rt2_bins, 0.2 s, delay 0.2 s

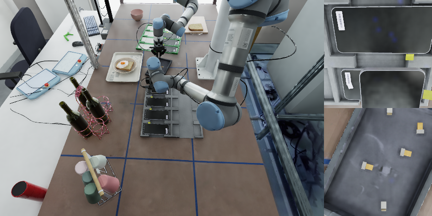R 446 -85 45, 0 0 -100, 99 12 0, 14. L 443 280 85, -1 -35 -94, 100 -1 -1, 76. Camera 369 1127 995, 3 -58 -82, -100 -4 -1

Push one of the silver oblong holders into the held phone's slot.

0 129 128 123 128 128 128 217 128 128 128 128 128 128 150
